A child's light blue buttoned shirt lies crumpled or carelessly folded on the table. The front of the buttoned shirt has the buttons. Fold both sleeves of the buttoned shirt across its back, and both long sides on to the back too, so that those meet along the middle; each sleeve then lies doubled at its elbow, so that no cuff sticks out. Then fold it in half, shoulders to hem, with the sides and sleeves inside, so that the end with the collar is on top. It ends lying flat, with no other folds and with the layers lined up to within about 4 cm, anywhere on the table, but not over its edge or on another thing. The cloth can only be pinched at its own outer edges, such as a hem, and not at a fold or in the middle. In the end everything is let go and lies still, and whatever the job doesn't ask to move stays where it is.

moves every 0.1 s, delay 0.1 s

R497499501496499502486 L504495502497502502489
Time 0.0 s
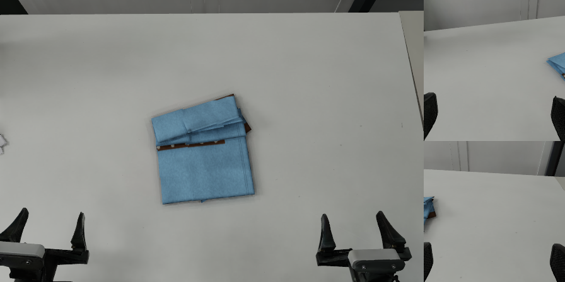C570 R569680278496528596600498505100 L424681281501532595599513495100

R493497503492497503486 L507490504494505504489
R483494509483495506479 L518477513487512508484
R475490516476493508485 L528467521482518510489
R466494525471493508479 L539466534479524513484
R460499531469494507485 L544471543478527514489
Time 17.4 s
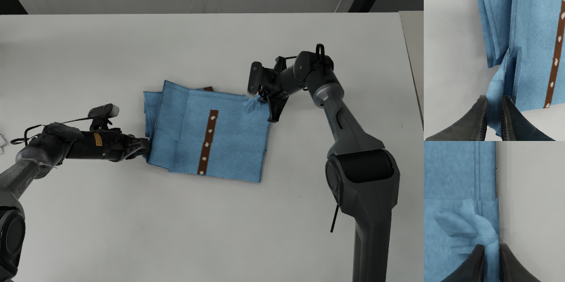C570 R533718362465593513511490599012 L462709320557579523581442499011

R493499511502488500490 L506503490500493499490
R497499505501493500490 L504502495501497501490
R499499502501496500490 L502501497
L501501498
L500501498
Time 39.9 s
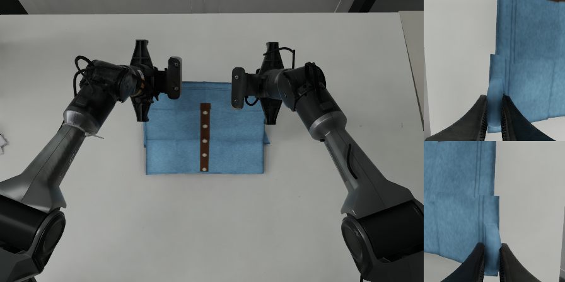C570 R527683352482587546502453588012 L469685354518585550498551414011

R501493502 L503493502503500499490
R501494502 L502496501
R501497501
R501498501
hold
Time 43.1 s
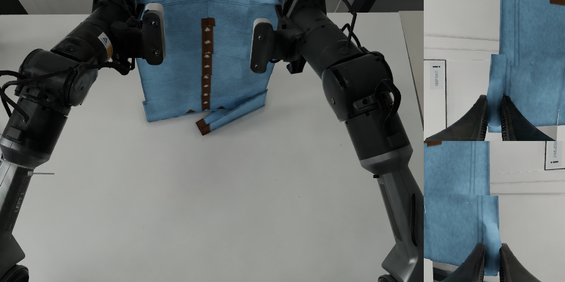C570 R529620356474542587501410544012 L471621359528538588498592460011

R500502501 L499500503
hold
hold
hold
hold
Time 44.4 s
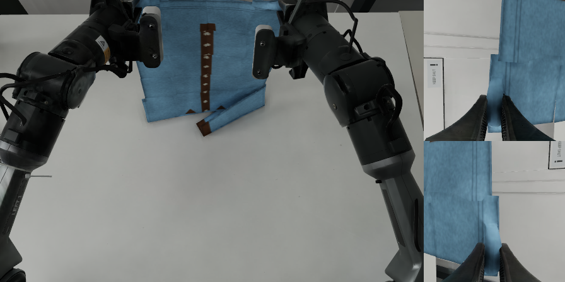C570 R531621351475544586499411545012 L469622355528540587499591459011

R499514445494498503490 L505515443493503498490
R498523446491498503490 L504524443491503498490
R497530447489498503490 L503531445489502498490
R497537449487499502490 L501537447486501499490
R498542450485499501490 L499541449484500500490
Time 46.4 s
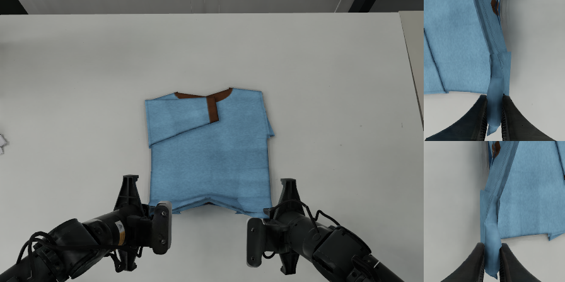C570 R528683276473591532501467594012 L470684277528590533498535406011

R501544460487503496490 L495544461488498505490
R499537468491503497490 L498538469490499504490
R498532475493502498490 L499534474492499503490
R500523483495501498490 L499524481494499502490
R501517487496501498490 L498518485495499502490
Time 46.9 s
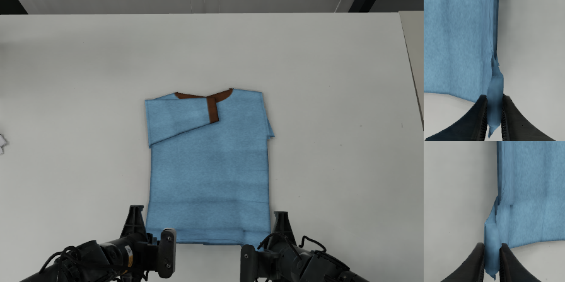C570 R528697263476595521503479598012 L470697265524594523498524403011

R502511492497500498490 L498512490497499502490
R503508494 L497509492497500502490
R503506496 L496507494
R503505496 L496506495
R503505495 L495506495
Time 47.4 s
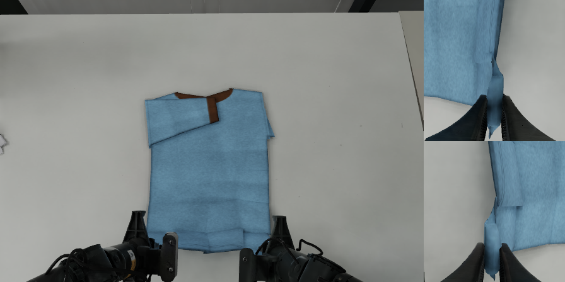C570 R527698263476595521503479598012 L470699264524595521499522403011

R503505496 L495506495
R503504496 L496505496
R502503497 L497503497
R502502498 L498502498
R501501499 L499501498
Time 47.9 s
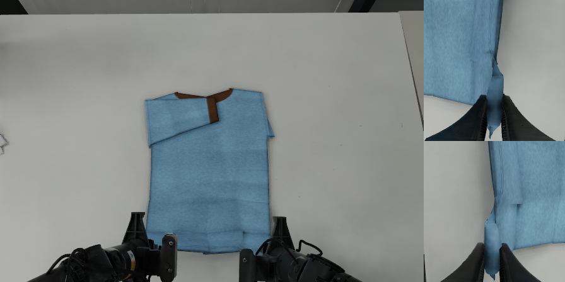C570 R528699262477595520503480598012 L469700263523595520499521402011

R501501499
hold
hold
hold
R501500499500501500522 L499501500500500500522
R501500500500500500522 L499500500500500500522
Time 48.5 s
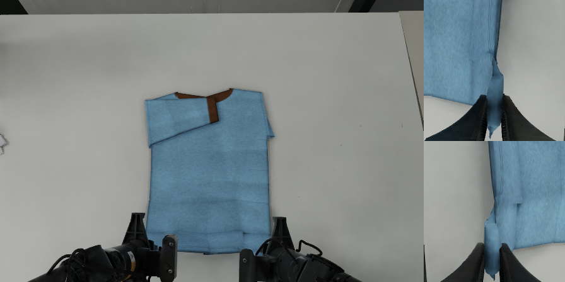C570 R528699262477595519503481598016 L469700263523595520498521402016

R500500500500501500516 L499500500500500500516
hold
hold
hold
hold
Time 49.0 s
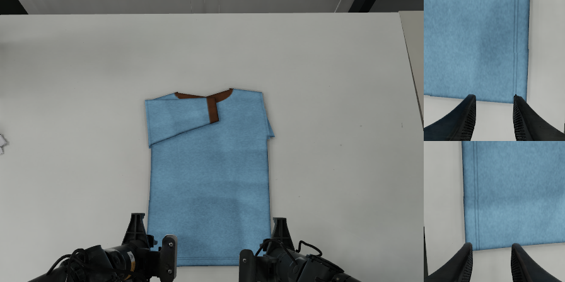C570 R528699262478596519503481598032 L469700263523595520498521402032

hold
hold
R503491499 L498492499
R505483497500500499500 L496484497
R500475516502501500500 L499477514501499500500
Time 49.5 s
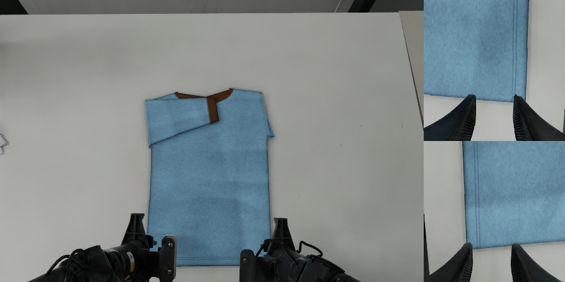C570 R529698261479596519504482598032 L468699262522596519498520402032

R492471536504502502500 L505472533503497499500
R494479559503503501500 L503479554503496501500
R501490571501504498500 L497490565501496503500
R503496578499503497500 L495497571499497504500
R501498580499502498500 L496498573498498503500
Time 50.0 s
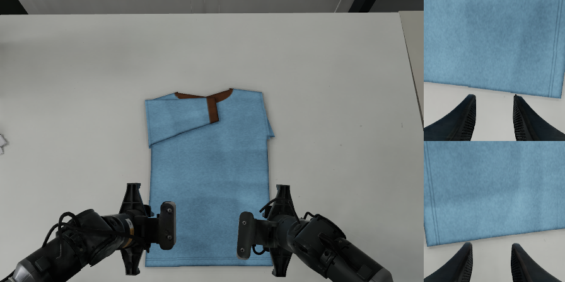C570 R530692282483596520510481598032 L467693282518596521503521402032

R499497582500502500500 L497499574498498502500
R499500581499502500500 L497501574498498501500
R500504580499502500496 L497505573498499501495
R500507580499502501500 L497508572498499500495
R500510579 L497511572
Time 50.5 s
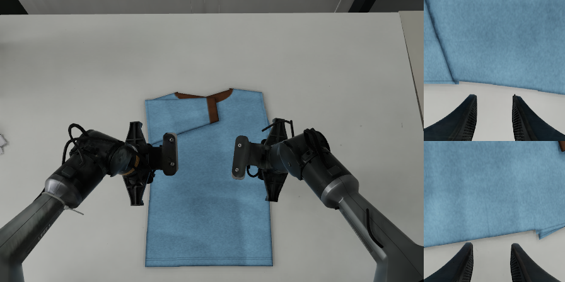C570 R529694316485597519514483598029 L467695313515597519505518402028

R501512578499501501500 L497514571498499499500
R501516577 L497517570
R501518577499501502500 L497519570
R502518571500500502500 L497519565
R502517566501500502500 L497519561500500499500
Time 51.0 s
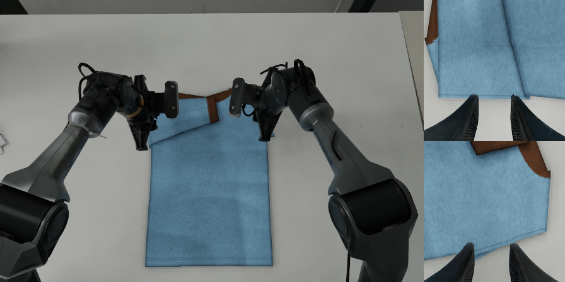C570 R529702346485597518516485598029 L466703339516597517507516401028

R502512552502500502500 L497515550
R501509540502500502500 L497513540500500498500
R501504526 L498508527
R501500518 L498504518
R501497509 L499500509
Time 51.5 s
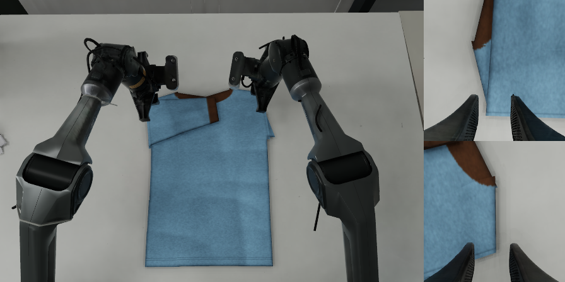C570 R530710364484597518517484597029 L465710357517597516507515401028

R501495505 L499498505
R501494504 L499497503
R501494504 L499497503
R501494503 L499497503
R501494503 L499497502
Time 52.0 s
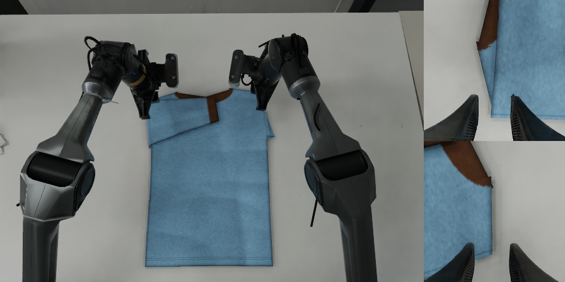C570 R530710365484597518517485597029 L465711358517597516507515401028

R501495503 L499498502
R500496502
R500497501
hold
hold
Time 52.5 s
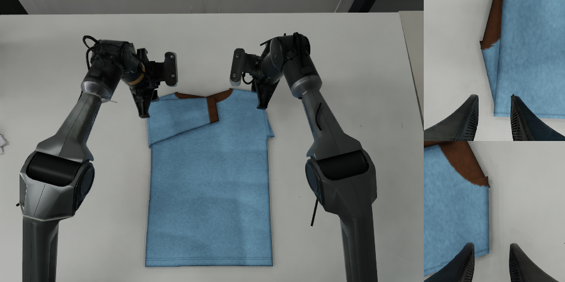C570 R530709366483597518517484597029 L465710359518597516507515401028

hold
hold
R496507500500499500500 L498506500500502500500
R492514501500497500500 L494513500499505500500
R491523501498497501500 L494522499497505500500
R490531501497497501500 L494529498495504500500
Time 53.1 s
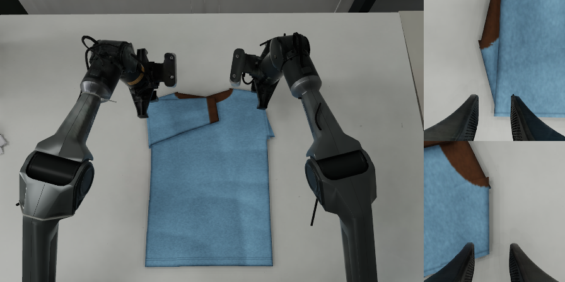C570 R529712366482597517515485598029 L464712359519597514503514401028

R492528501497498501500 L497526498495502500500
R494521500 L499519500
R495511500 L500508501
R496506500 L501502501
R496504501501499500471 L501501501500500500472
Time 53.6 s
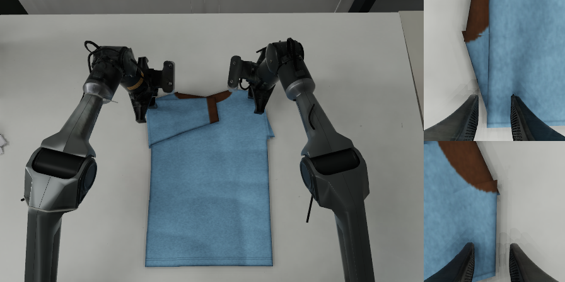C570 R528719365481597514514489598029 L463720358519598510502510400028

R496504501501499500471 L501501501500500500472
R496505500500499500486 L500501500500500500487
R496504500500500500489 L500502499500500500489
R497504500500500500489 L500502499500500500489
R498502501501500500489 L500501499500500500489
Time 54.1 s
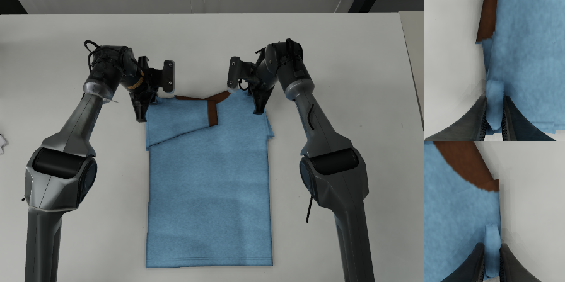C570 R528719365481597514513489598012 L463720359519598510502510401012

hold
hold
R501501499
R501501498
R501501498
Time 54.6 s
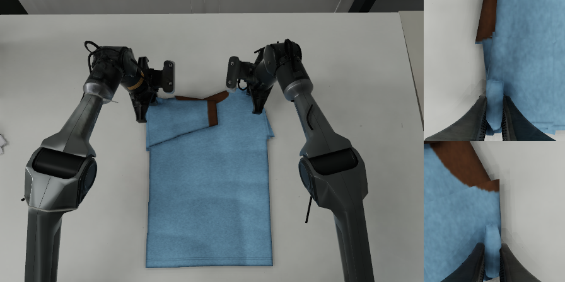C570 R527719366481597515513487598012 L463720359519598510502510401012

hold
hold
hold
R500495496500501501490 L500495499501500501490
R500489493 L500490499503499501490
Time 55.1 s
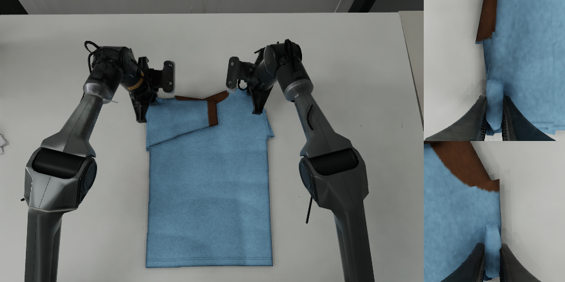C570 R527719365481597515513488598012 L463720358519598510502510401012

R502475485503503503490 L501477497507499501490
R502461481507505505490 L502464497512498502490
R505449478512508507490 L504452497516498502490
R507444477516509507490 L506447495518498501490
R510443478521510507490 L508444491520498500490
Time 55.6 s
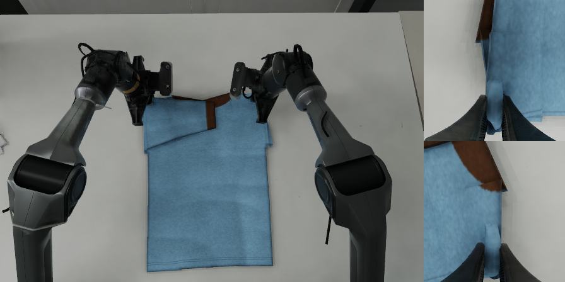C570 R529707355478595522520482596012 L462708354517596521502521402012

R512443481524511506490 L508444488522498499490
R511442482528511507490 L509443484524499498490
R510441483530510507490 L510442482524500497490
R509442480528507506490 L511443478523501497490
R509443477525505506490 L511445475521501496490
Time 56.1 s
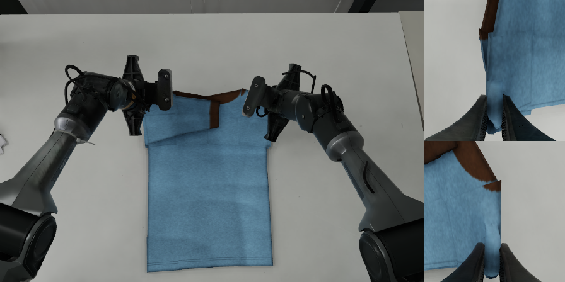C570 R534686343476580555535454582012 L465687345518587546502546411012

R509446471520503505490 L510448472517502496490
R510448467516502504490 L510449469514502496490
R509452468514501503490 L509452470512502496490
R509454471513500503490 L509454471512502495490
R507460478512500503490 L508460478511501495490
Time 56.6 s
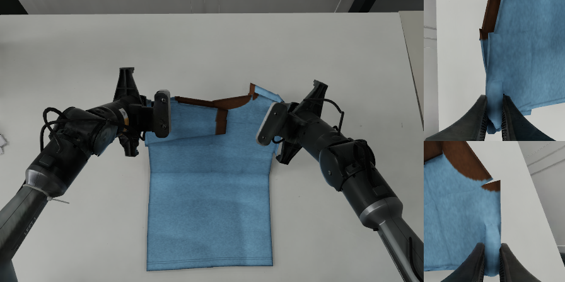C570 R538667329474566570538440570012 L468669331523577559500561421012

R506463484511500502490 L508464484509501495490
R504472492509500501490 L507472491507500495490
R503478496507500501490 L506479495506500496490
R501486499505500501490 L505486499504500497490
R501489501504500501490 L504490501503500498490
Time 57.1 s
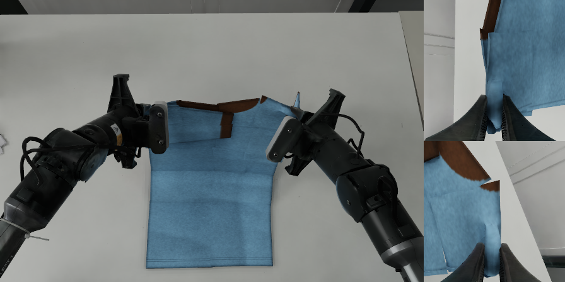C570 R539659324473559576539435565012 L469661326527572564501566425012

R500491502503500501490 L504491503503500498490
R500491503503500501490 L504491503503500498490
R500491504503501501490 L504491503503500498490
R501491503503501501490 L503491503503500498490
R501491503503501501490 L503491503503500498490
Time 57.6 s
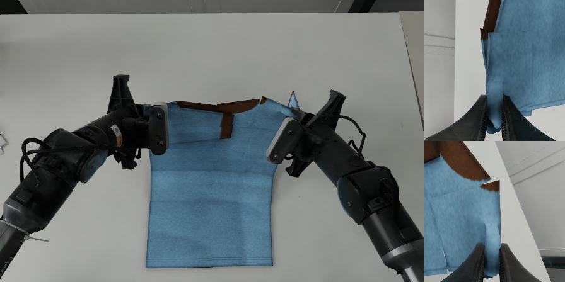C570 R539659323473559576539435565012 L469661326527572564501566425011

R500492503 L503492502503499498490
R500494503 L502494502
R500495502 L501496502
R500497502 L500498501
hold
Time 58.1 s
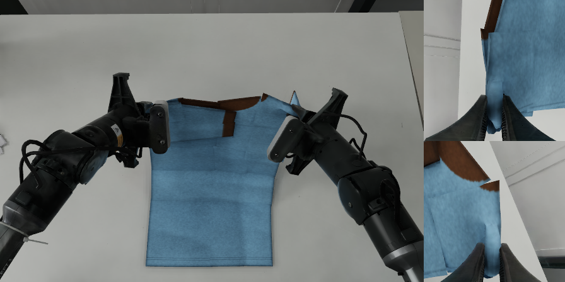C570 R539657324473557577540434563012 L470659326528570566503568427011

hold
hold
hold
hold
hold
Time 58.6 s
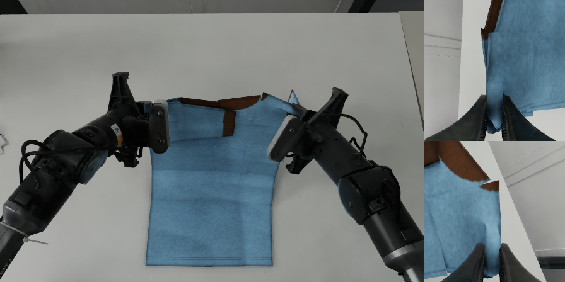C570 R539657324473557577540434563012 L470659326528570566503568427011

hold
R503504503 L502503503499500501490
R505507507499501499490 L504506507498500501490
R509516516497503497490 L508516516496500502490
R511526524495504497490 L511527524493499502490
R504533528492503498490 L506536527491498503490
R497537528490501498490 L499540527490497503490
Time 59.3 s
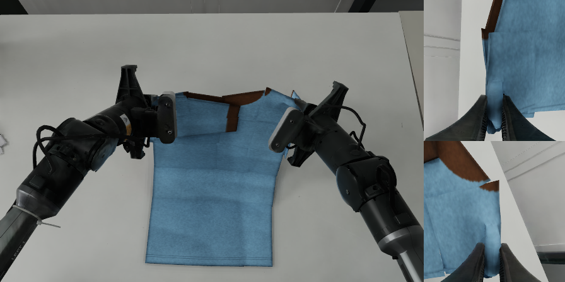C570 R542661330476560576540434564012 L473662332527572564502566425011

R486536527489499499490 L488539526490497503490
R481535526489498500490 L479537527491497504490
R475535524488497501490 L474536526492497504490
R472536521486497501490 L472537524491497504490
R470538518485496501490 L471538522489497504490
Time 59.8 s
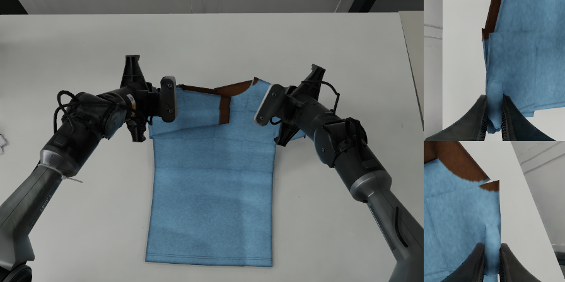C570 R536675344476570567539444573012 L467677344520579558503558419011

R470539516484496501490 L471538520488498504490
R473541515484497500490 L473540518487498504490
R476543515484496498490 L476543517487499503490
R481545514483497497490 L482545516487499502490
R485547513483497496490 L486546516486499502490
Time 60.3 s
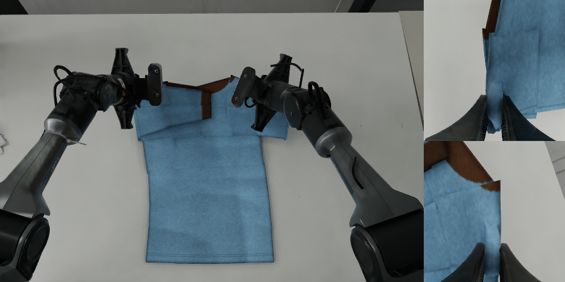C570 R525690353474581553536457583012 L458691354515587548503548412011

R494548512483499495490 L496547515487499501490
R502549512484500494490 L504547515488500501490
R511547510486501492490 L512545513490500500490
R518545510486501491490 L518543511490500500490
R521537506488501491490 L520536507492499500490
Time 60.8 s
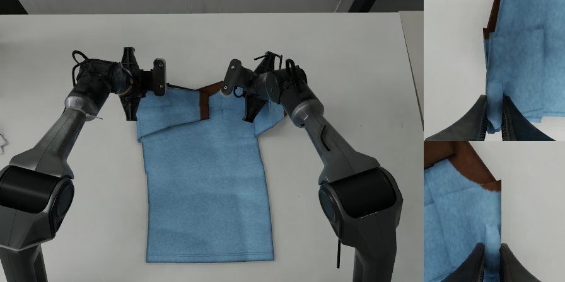C570 R525707361480590538533470589012 L459708362513592538503538408011

R521531503490501492490 L523530502493500500490
R518524498491501493490 L517522498495500500490
R514518496493501495490 L511516497496500501490
R509512494494501497490 L504512496496500501490
R506509493495500498490 L500509496496500501490
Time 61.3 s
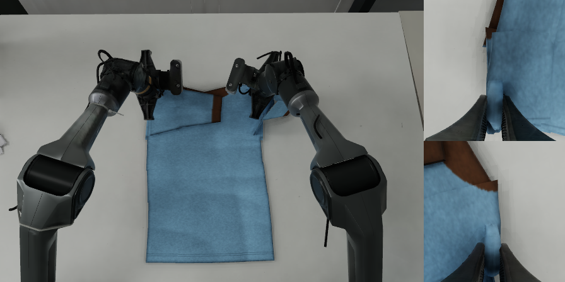C570 R530714364486593533532473591012 L466715364513592536504536407011

R505508492495500498490 L498508494496500501490
R505508492496500498490 L498508493496500501490
R505508492496500498490 L498508493496500501490
R504508492496500499490 L498508493496500501490
R504508493496500499490 L498507494496500501490
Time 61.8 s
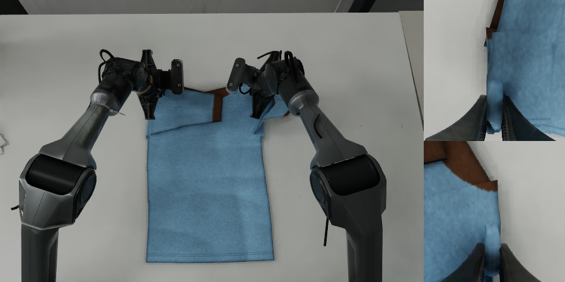C570 R531714364487594532532473591012 L466715364513593535504535406011

R503507494496500499490 L499506496
R502506495497500499490 L499504497
R501505496
R500504498
R500504498
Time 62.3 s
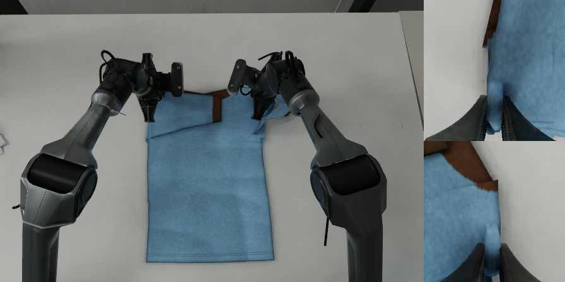C570 R531715363488595530532475591012 L466717363512594532504532405011

R500503498
R500503499
R500503499
R500502499
hold
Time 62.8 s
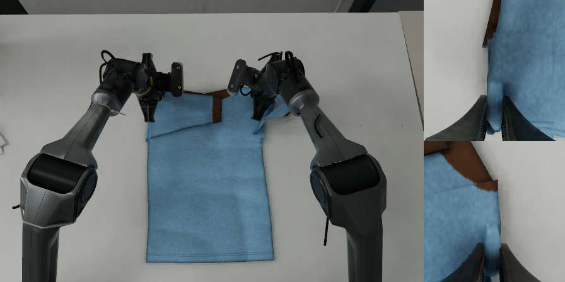C570 R531715363488595530532475591012 L466717363512594532504532405011

hold
hold
hold
hold
hold
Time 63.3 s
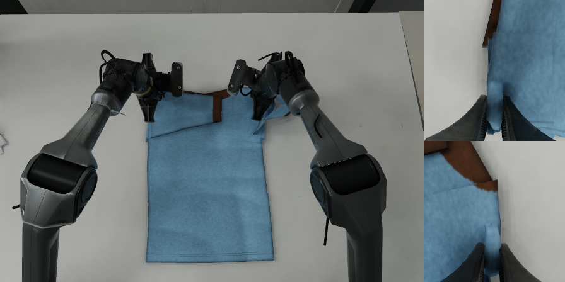C570 R531715363488595530532475592012 L466717363512594532504532405011

hold
hold
hold
hold
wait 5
R500500500500500500523 L500499501501500500523
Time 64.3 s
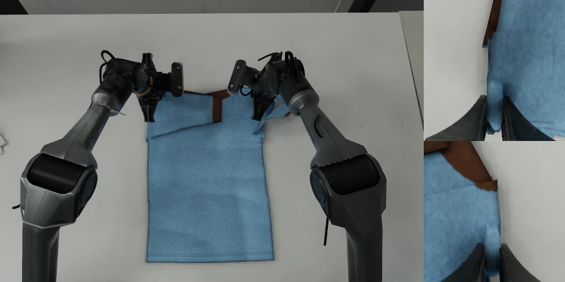C570 R531715363488595530532475592012 L466717363512594532504532405011

R500500500500500500523 L500500500501500500523
R500500500500500500517 L500500500500500500517
R500496501
R500494502 L501498502
R500494502 L501498502
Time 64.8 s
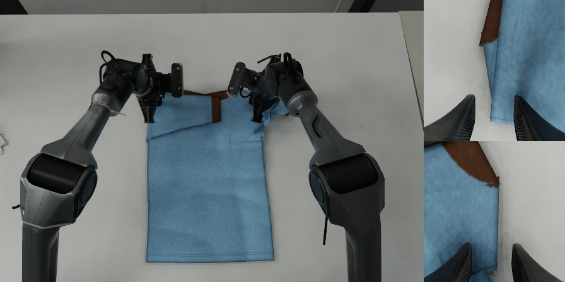C570 R531717362488595528532477592033 L466717362512594532504532405033

R500494502 L500498502
R500495502
R500495502
R501490500 L500493497
R502485498 L499487494498501501500
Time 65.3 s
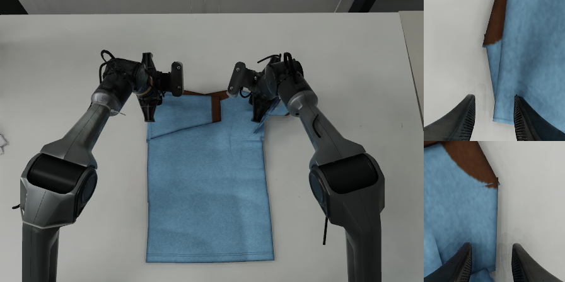C570 R531717362488595528532477592033 L466716363512594533504532405033

R513481495501502501500 L496471492500496499500
R524478494501504502500 L493458491501492497500
R537484490500509503500 L487462485501478493500
R543489488500514504500 L483472479500468489500
R545494486501525507500 L478482474498460486500
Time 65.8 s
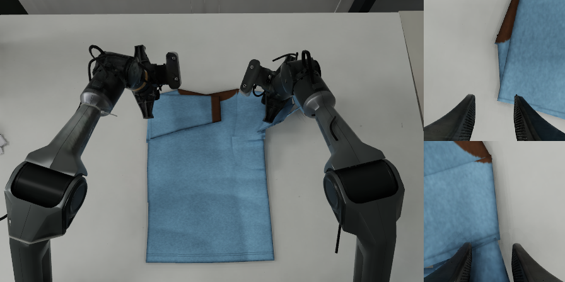C570 R542710357490595528539478589033 L464702358512593536522533408033

R544496486502534510500 L476484474499458485500
R545499484502541512496 L475483474501457484500
R545497485503543513500 L475483473502457483500
R544496484504544514500 L477486473502459483500
R544496483505544514500 L478489473502462483500
